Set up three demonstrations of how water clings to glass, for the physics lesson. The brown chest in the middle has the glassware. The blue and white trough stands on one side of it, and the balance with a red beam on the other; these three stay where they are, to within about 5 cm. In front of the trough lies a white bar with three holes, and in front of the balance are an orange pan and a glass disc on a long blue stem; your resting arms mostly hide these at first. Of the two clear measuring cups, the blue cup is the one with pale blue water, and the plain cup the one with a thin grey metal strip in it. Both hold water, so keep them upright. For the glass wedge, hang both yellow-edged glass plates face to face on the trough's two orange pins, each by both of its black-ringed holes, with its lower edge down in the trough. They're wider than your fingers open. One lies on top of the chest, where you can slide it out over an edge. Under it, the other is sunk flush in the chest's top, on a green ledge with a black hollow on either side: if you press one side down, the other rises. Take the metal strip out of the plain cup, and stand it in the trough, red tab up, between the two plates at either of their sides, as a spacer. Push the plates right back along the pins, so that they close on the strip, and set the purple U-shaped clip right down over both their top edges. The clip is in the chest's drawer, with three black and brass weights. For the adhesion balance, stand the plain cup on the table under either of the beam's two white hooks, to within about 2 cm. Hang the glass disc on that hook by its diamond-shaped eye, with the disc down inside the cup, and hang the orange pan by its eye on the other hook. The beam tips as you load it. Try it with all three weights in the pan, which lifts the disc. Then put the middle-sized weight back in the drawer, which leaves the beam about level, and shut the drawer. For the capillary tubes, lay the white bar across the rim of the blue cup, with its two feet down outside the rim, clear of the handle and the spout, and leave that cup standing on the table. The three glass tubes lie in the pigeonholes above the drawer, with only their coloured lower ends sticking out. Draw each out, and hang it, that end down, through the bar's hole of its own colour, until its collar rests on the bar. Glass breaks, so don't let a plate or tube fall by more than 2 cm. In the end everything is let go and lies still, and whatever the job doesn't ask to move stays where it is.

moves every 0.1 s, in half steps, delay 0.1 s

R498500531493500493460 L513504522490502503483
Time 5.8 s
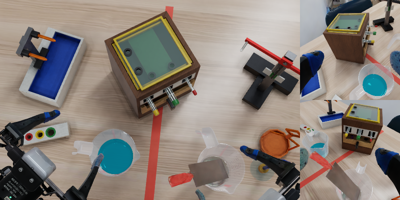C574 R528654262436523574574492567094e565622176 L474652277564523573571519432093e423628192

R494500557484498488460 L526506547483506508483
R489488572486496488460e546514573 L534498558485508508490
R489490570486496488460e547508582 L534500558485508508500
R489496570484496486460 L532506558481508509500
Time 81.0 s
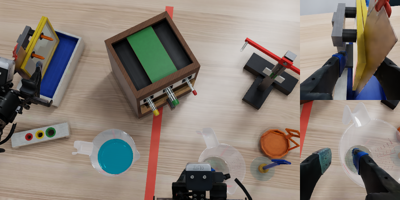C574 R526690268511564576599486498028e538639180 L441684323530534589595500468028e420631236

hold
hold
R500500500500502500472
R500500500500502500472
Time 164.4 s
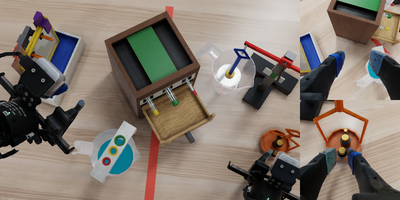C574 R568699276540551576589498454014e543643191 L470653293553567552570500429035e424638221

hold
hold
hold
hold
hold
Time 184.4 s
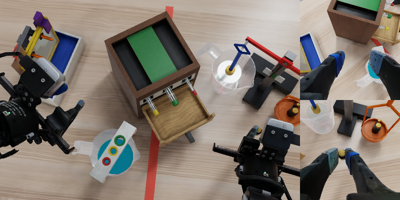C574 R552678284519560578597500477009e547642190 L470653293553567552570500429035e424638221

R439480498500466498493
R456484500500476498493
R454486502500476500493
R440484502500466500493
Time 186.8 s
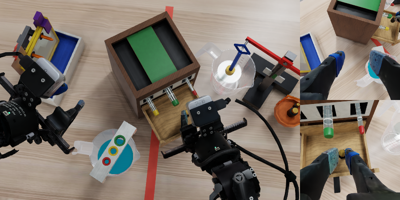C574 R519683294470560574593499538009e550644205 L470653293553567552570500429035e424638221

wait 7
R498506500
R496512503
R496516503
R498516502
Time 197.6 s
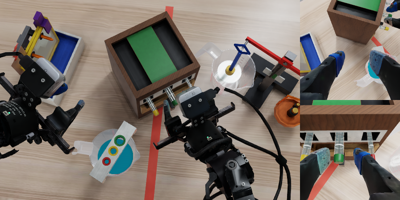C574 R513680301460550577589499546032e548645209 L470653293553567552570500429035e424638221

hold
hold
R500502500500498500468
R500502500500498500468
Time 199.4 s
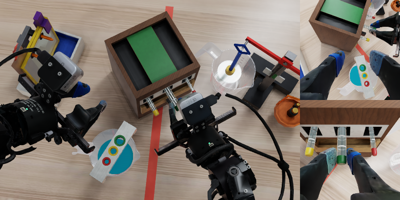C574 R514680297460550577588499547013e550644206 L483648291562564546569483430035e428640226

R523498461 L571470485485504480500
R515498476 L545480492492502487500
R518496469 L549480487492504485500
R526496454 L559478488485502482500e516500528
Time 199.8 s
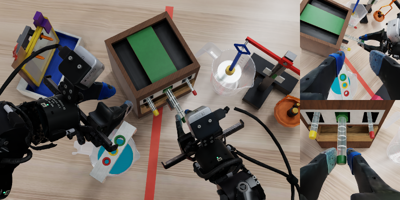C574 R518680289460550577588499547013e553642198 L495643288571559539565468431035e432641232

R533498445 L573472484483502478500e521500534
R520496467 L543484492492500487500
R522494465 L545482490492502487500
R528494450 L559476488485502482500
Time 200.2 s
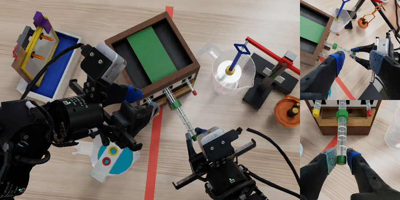C574 R522680282460549577588499547013e557638191 L504639286576555535561457434035e436641236

R536498437 L573470486485504478500
R521496461 L545484490490502487500e517498520
R513486476511502507490 L516494496496500497500e494492513
R510472481524502515490
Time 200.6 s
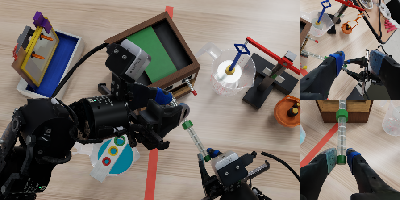C574 R526679273459547579589499546013e560633184 L513635284582549530555447436035e441642239

R504474485529504518490
R502476498531504518490
R497472506531506520490
R495472505531506520490
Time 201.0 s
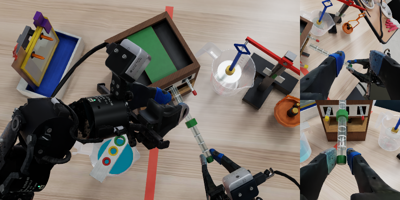C574 R526672272457519588590501544013e558633182 L513635284582549530556447436035e440642240

R493472505531504520490
R493472507533504522490 Le489494506
R493472509533504522490 Le489494506
R491472507533504522490
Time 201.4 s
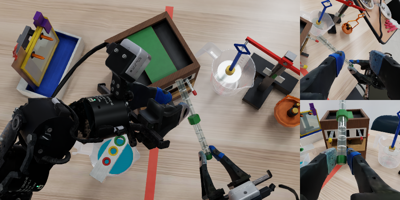C574 R525665273458491591591504542013e553637185 L513635284582549530556447436035e439641240

R493474507531504518490
R493478507524502517490
R495482507520502513490
R497490504511502509490
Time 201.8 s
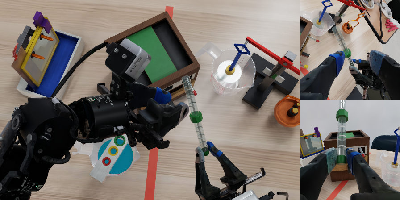C574 R524661274462473588591507541013e550640188 L513635284582549530556447436035e439641240

R498492502511502507490
R498486502515502508490
R497482504517502510490
R495484505518502512490
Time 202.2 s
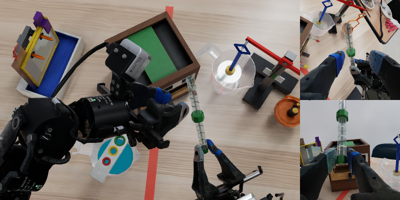C574 R523659274465463586591508541013e548642191 L513635284582549530556447436035e438641240

R497490504511502507490
R498496502
hold
hold
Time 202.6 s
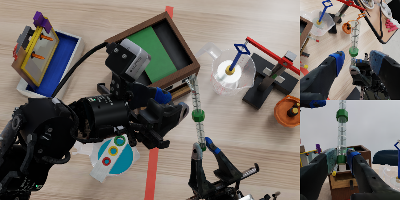C574 R523658275466458584591509541013e546643192 L513635284582549530556447436035e439641240

hold
L513506506500500498493
L522512513500500498493
L524514511
L513508506
L513504504
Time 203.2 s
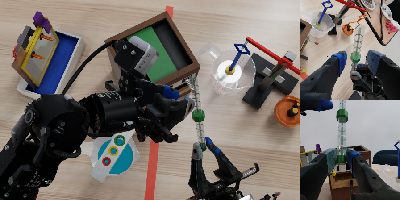C574 R523658275466458584591509541013e546643192 L517638286582549530556446437029e441641241

L513504504
L515504504
L515506504502500500500
L515504506
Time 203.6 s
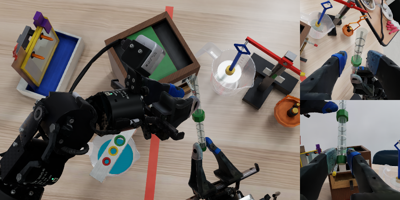C574 R523658275466458584591509541013e546643192 L519639287582549530556446437029e442642242

L515504504
L508502503
L504500499
hold
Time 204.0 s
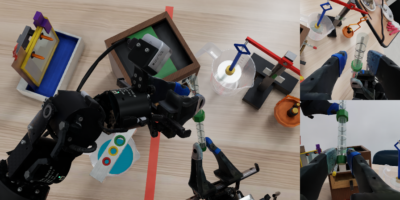C574 R523658275466458584591509541013e546643192 L520639288582549530556446437029e444642242

hold
hold
L502498500502500498472
L502500500502500498472
L500500500500500500485
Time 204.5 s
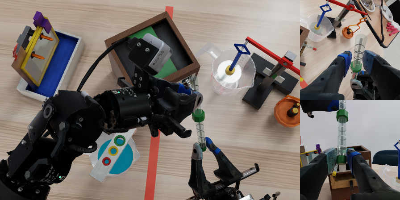C574 R523658275466458584591509541013e546643192 L521639288582548531555446436013e444642242

L500500500500500500489
L500500500500500500489
L500500500500500500489
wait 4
R500500500500500500517
R500500500500500500517
R500502500500500500513
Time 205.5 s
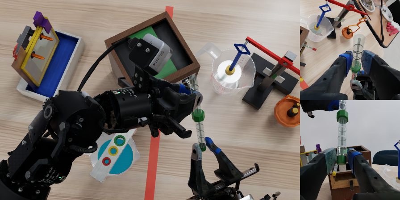C574 R523658274466458584591509541028e546643193 L521639288582548531555446436013e444642242

hold
hold
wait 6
R496510499491498495500 L487488524
R493522495483496490500 L474476550502500502490
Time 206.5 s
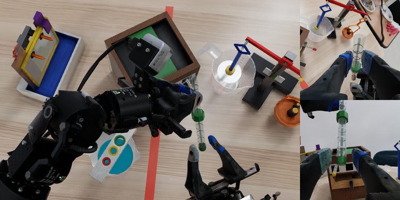C574 R522660275465462585591509541028e547642192 L520638290583549529554446436013e443641243

R493518493485498490500 L473474556506496501490
R490518501480498487500 L454486530517498504490
R485516512476498485500 L435496509527502508490
R489508512482498488500 L440498504523500509490
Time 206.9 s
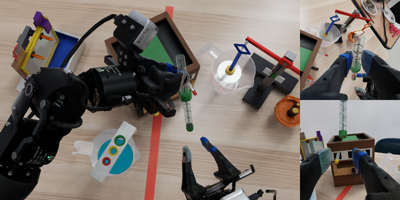C574 R519664276461477589591507542028e548641189 L512636296581548534556455430013e439639244

R487510512482498486500 L446498491523500507490
R486516514476498483500 L439500480529502506490
R487510510480498487500 L443506479523502509490
R487510512480498489500 L448514473523500509490
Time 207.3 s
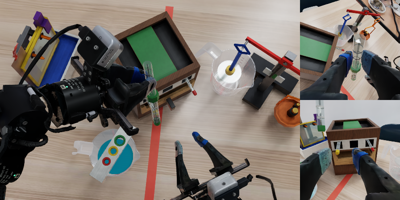C574 R516667279458494590590504543028e548641188 L500637293579546541557470424013e428638235

R486516514476498485500 L449520464531502508490
R487510512482498486500 L455526466523502509490
R487506512482496488500 L469530462521502507490
R485512512480496487500 L474534457525500505490
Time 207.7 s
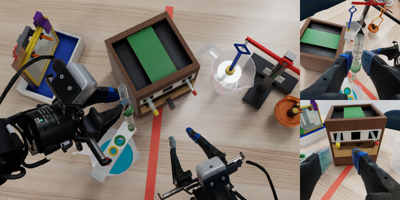C574 R514671281457514589590503543028e549640188 L492641287577540549558489419013e420635221

R484506514482496488500 L477542451519502506490
R489502510489498493500 L486526468511502505490
R487502510489498491500 L494524485506500501490
R485510510485498490500 L497526494
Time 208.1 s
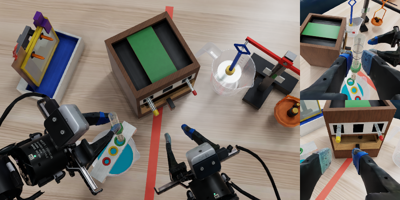C574 R512674283457528586590501545028e549641190 L489647281577537553557499418013e418632210

R483504512487498492500 L497534492500500500490
R487502510489498493500 L499528492
R491498505494498497500 L499514496500500500490
R491500507493498495500 L502506498
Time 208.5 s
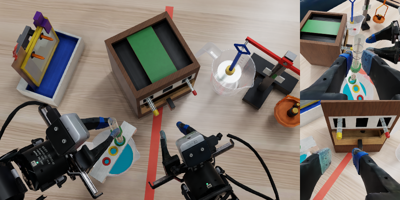C574 R510676285458539582589500546028e548642193 L489652280576537553557500418013e418632208

R489504508489498493500
R487502510489498493500
R489502510491498493500
R489504510491498493500
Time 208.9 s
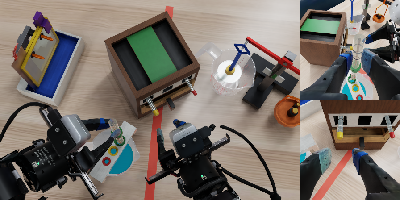C574 R508677286459547578588499547028e547643195 L489652280576537553557500418013e418632208

R491500507493500495500
R492498503
R496496501
R498496500
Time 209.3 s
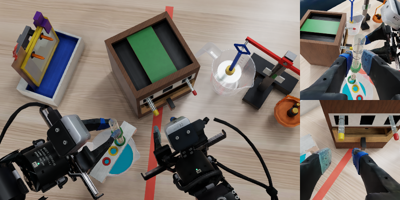C574 R507678287460550577589499547028e546644197 L489652280576537553557500418013e418632208

R498496500
R498496500
hold
hold
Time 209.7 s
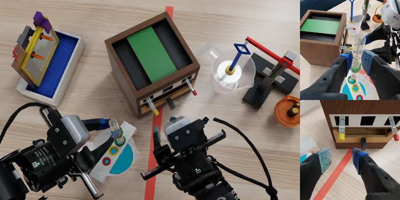C574 R507678287460550577588499547028e546644197 L489652279576537553557500418013e418632208

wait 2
L496504503
L495510505
L494514503
L496514503
L500514500
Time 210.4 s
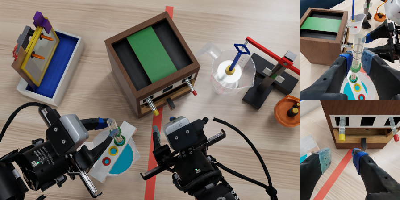C574 R507677287460550577588499547028e546644197 L488655280576537553557500418013e418632208

L500516500
L500510500
hold
hold
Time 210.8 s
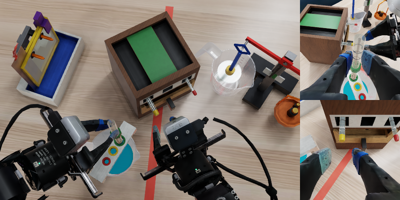C574 R507677287460550577588499547028e546644197 L488656280576537553557500418013e419633208

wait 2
L502514500
L502530500
L502544500
L500544502
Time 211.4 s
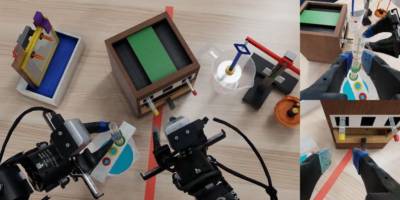C574 R507677287460550577588499547028e546644197 L488662280576537553557500418013e420633208

L500534502
L500528502
L502524502
L500522500
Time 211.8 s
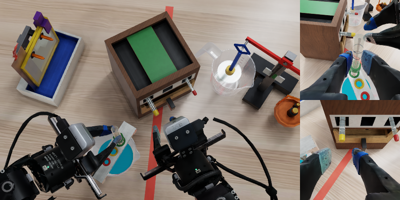C574 R507677287460550577588499547028e546644197 L488668280576537553557500418013e422635208

L500516502e495498509
L500514502e495498511
L498510502
L499508504
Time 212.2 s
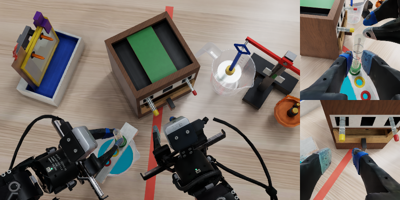C574 R507677287460550577588499547028e546644197 L489671279577537552556499417013e422635209

L499510504
L498512502
L500508502
hold
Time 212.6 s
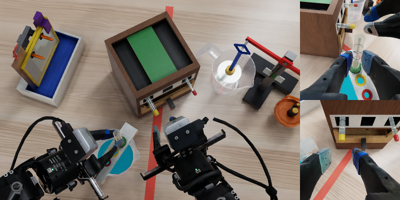C574 R507677287460550577588499547028e546644197 L489673280577537552556499417013e422636209

hold
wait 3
L498500502502500502514
L498500502502500500510
L498500502500500500507
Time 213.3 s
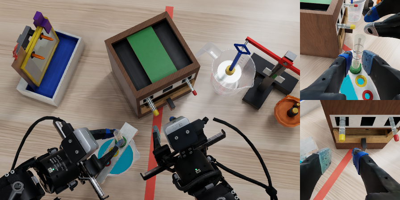C574 R507677287460550577588499547028e546644197 L488673280577537553557500418022e422636209

hold
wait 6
R493504511
R487506524
R484506528
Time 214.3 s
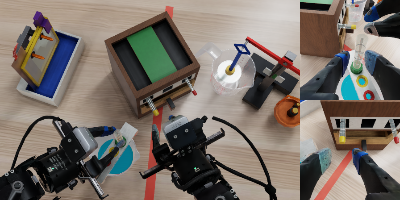C574 R505677289460549577588499547028e545645198 L488673280577537553557500418022e422636209

R487508524
R490508519
R496506513
R495506511
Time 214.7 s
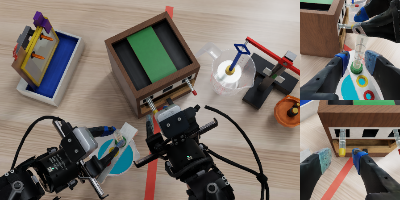C574 R504678293460550577588499547028e543646203 L488673280577537553557500418022e422636209

R493506511
R492504513
R494504513
R493506511
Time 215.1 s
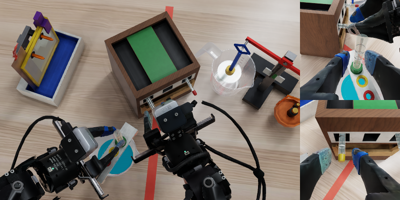C574 R502679295460550577588499547028e542646204 L488673280577537553557500418022e422636209

R495504507
R499502504
hold
hold
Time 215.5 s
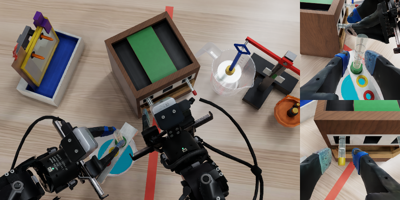C574 R502679296460550577588499547028e542646205 L488673280577537553557500418022e422636209

hold
R500502500500500500472
R500502500500500500472
R498500500500500500486
R498500500500500500492
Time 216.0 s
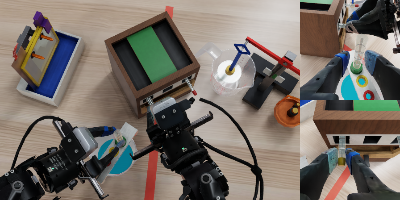C574 R502679296460550577588499547010e542646206 L488673280577537553557500418022e422636209

R500500500500500500492
R500500500500500500492
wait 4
R508500487 L484482488500500500513
R515498474 L469466478500500500513
R521498459 L473448479500500500507
